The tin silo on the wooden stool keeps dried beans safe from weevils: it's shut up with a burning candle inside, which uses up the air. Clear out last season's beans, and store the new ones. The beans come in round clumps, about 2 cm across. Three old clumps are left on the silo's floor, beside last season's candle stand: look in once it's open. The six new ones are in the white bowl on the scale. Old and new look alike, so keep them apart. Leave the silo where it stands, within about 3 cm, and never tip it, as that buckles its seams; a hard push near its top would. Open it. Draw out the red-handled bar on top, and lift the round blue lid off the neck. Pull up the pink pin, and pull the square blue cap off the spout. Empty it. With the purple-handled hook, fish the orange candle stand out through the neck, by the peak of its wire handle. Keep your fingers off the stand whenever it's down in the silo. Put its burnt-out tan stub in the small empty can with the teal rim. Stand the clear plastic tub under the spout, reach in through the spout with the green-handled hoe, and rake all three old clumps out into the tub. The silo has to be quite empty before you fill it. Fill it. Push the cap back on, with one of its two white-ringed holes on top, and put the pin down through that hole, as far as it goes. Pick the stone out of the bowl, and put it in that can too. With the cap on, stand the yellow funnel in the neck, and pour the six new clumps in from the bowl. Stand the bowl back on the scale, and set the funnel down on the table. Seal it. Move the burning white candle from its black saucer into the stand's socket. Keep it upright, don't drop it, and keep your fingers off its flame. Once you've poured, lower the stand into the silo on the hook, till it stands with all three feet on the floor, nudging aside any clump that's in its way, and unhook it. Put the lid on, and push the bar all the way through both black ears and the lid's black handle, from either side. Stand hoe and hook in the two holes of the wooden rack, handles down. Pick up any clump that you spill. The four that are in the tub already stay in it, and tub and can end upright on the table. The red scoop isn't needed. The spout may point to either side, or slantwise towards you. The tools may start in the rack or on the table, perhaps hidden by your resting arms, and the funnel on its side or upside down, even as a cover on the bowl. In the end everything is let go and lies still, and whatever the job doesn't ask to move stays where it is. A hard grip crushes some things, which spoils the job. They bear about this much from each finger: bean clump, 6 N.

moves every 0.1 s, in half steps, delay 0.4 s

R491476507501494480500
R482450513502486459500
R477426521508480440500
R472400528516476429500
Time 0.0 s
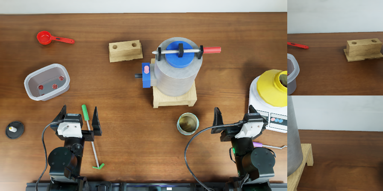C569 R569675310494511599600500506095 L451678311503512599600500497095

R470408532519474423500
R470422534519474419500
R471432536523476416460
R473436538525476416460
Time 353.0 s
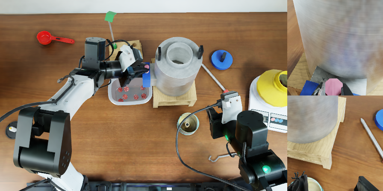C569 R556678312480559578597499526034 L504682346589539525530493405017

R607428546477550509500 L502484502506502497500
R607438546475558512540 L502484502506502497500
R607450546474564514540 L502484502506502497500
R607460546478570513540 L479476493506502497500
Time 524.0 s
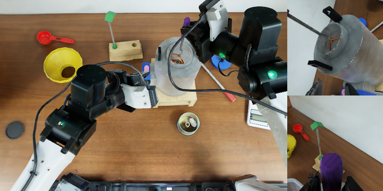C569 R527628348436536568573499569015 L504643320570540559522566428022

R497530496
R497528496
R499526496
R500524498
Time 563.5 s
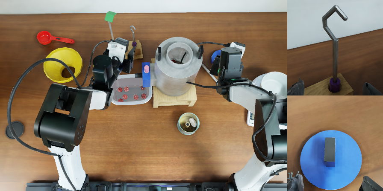C569 R579707367526565571594500466041 L486693376538521590592499462055

R501500504 L502464500508500499500
L502466500506500499500
L500472500
L500472500
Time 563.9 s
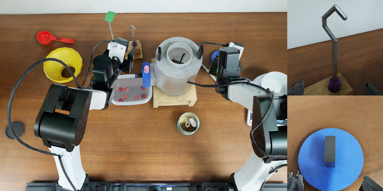C569 R579708367526566570594499466041 L486692376538520590592499461055

L500476500
L502476500
L500476500
L500476500
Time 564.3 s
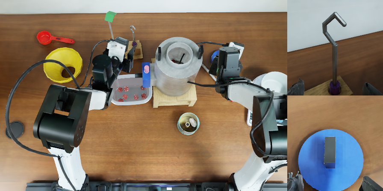C569 R579708368527566571594499466041 L486691376538519590592499461055

L500476500
L502476500
R502510512 L502476500
R506520525 L500480502
R508526531 L500488500
R512522529 L502488500
R512514527 L502488500
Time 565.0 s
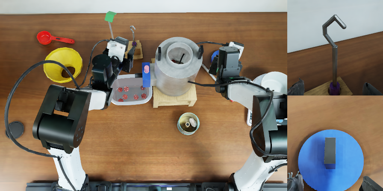C569 R579708368527566570594499466041 L486690376538519590592499461055

R509504519 L500488500
R510504517 L500488500
R510504517 L502488502
R513506518 L500488500
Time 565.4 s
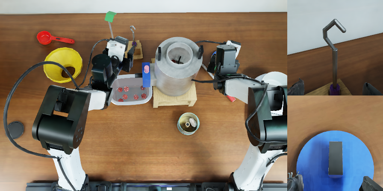C569 R579713373527567569594498466041 L486690376538518591592499461055

R514508516 L502488500
R514508516 L502488500
R514506514 L502488502
R512502510 L500488500
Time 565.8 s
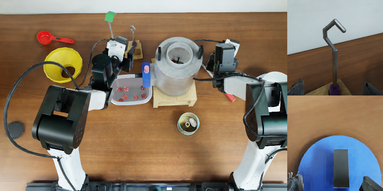C569 R579715375527567569594498465041 L486690376538518591592499461055

R509498509 L500488500
R509496507 L502488500
R509496507 L502488502
R509498505 L500488502
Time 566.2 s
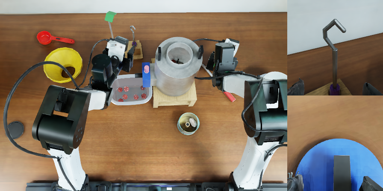C569 R579717376527567569594498465041 L486690376538518591592499461055

R511498505 L500488500
R511498505 L500488500
R509498505 L502488500
R509498505 L502488500
R509498505 L502488500
R509498505 L500488500
R509498505 L500488500
R508500503 L500490502
R504500501 L502492502
L502492502
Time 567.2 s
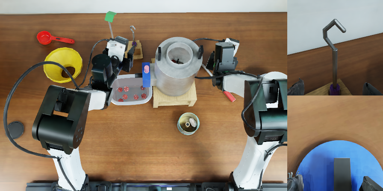C569 R580716377527566570594498465041 L486689376538518591592499461055

L500492500
L500492502
L500492502
L500492500
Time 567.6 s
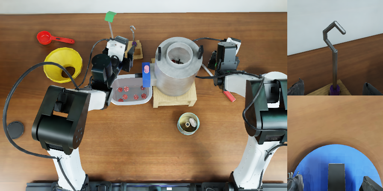C569 R581716377527566570594499466041 L486689376538518591592499461055

L500492502
L502492502
L500492502
L500492502
L502492502
L500492502
R500502498500502500460 L500492502
R500502498500502500460 L502492502
R500502498500502500483 L502492500
R500502498500502500489 L500492502
R500502498500502500488 L500492502
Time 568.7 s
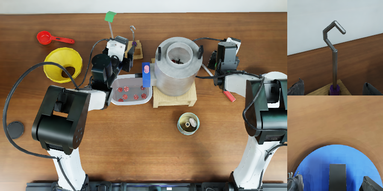C569 R580716377526566570594499466017 L486689376538518591592499461055

R500502498500502500488 L502492502
L502492502
L500492502
R500478498 L500492502
R500454498 L502492502
R498430500 L502492502
R497404505504498499490 L500492502
R485364522510494501490 L500492502
R471326538516490502490 L502492502
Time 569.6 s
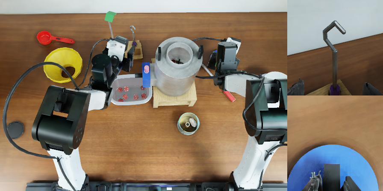C569 R581716377527567569594498466012 L486689376538518591592499461055

R475346540521492503490 L500492502
R460342534521490503490 L502492502
R442350520513486504490 L502492502
R425334515513484504490 L500492502
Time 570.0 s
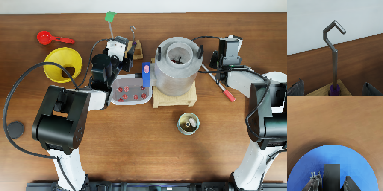C569 R581707376527572564594496466012 L486689376538518591592499461055

R442350518519488505490 L500492502
R441342512521490505490 L500492502
R437346495515490504490 L502492502
R421334487515488504490 L502492502
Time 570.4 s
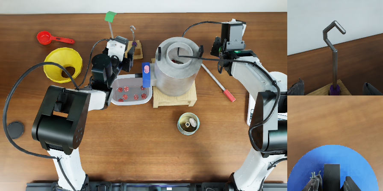C569 R575691379524571566595496470012 L486689376538518591592499461055

R440354492521492505490 L500492502
R445348481523494505490 L500492502
R443352466517496504490 L502492502
R429342451517492504490 L502492502
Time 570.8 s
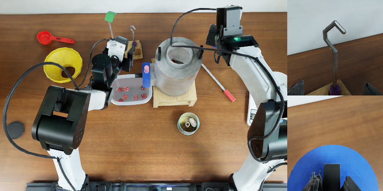C569 R565676380519571567597497476012 L486689376538518591592499461055

R444362463521494503490 L500492502
R449358455521494505490 L500492502
R447366439517494504490 L500490502
R431360423517490504490 L500492502
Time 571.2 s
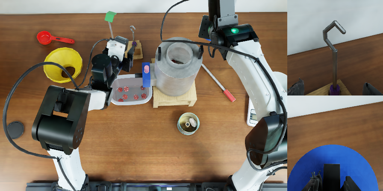C569 R555661377515570570598498480012 L486689376538518591592499461055

R449378438519492505490 L502490502
R463392441521494505490 L502490502
R470412433515494504490 L500490502
R465420424512492502490 L500490502
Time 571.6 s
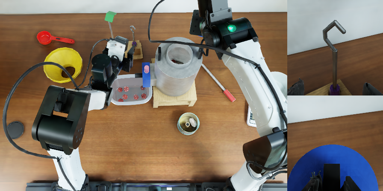C569 R544647370511568572599498486012 L486689376538519591592499461055

R467426438513492504490 L502490502
R471446435513490506490 L502490502
R476468433511488505490 L500490502
R471488425508484503490 L500490502
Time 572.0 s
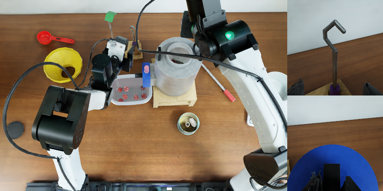C569 R536638362507565576600499491012 L486689376538519591592499461055

R480494440506486501490 L502490502
R492508455504490499490 L500490502
R499514466504492499490 L500490502
R500518468502492498490 L502490502
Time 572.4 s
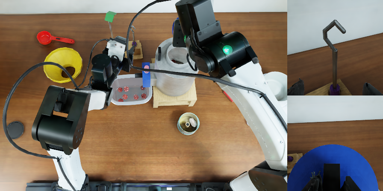C569 R530635354500562579600502498012 L486689376538519591592499461055

R500510468502492498490 L502490502
R500498472504492499490 L500490502
R501494476504494499490 L500490502
R501494478504494499490 L502490502
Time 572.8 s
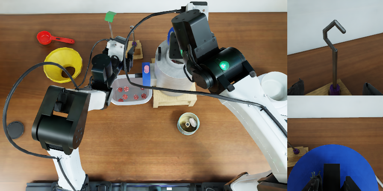C569 R528639351498562579600502501012 L486689376538519591592499461055

R501498480504494499490 L500490502
R501500480504494499490 L500490502
R503500477504494499490 L500490502
R503494477504494499490 L502490502
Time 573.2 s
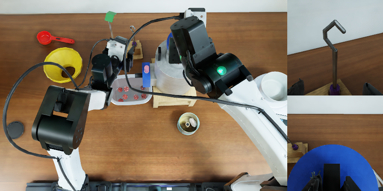C569 R528643350497562579600502502012 L486689376538519591592499461055

R503488479 L502490502
R501484480504496501490 L500492502
R501482480504496501490 L500492502
R501482480 L500494502
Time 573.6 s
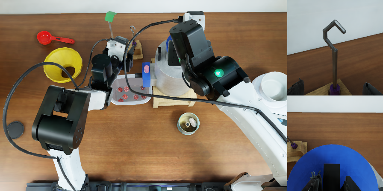C569 R528646350497562578600501502012 L486689376538519591592499461055

R501482480 L500494502
R501482480 L502494502
R501482482 L502494502
R503482481 L500494502
R503482481 L500494502
R503482481 L500494502
R501482482 L502494502
R503482481 L502494502
R502484484 L500494502
R500490486 L500494502
R500492488 L500494502
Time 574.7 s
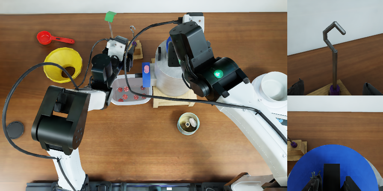C569 R528646349497562579600501503012 L486689376538518591592499461055

R498492488 L500494502
R498492488 L500494502
R498492488 L502494502
R500492488 L502494502
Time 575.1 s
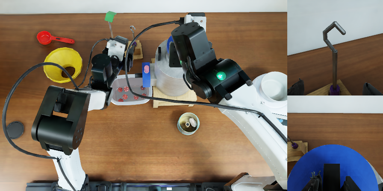C569 R528644348497561579600502503012 L486689376538518591592499461055

R500492488 L500494502
R501492490 L500496502
R501494490 L502496502
R499496492 L500496502
R499496494 L500496502
R501496494 L502496502
R499496494 L500496502
R499504494 L500496502
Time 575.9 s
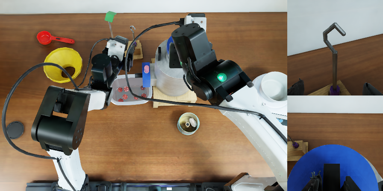C569 R528644348496561579600502503012 L486689376538518591592499461055

R499512494498498498490 L500496502
R501512494 L502496502
R501514494 L500496502
R499516494 L500496502
R499510494 L500496502
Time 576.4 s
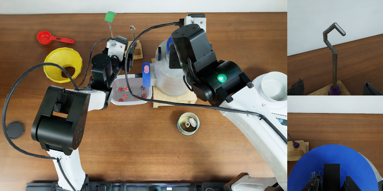C569 R528644348496561579600502504012 L486689376538518591592499461055

R499506496 L500496502
R499506496 L502496502
R501504496 L502496502
R501502494
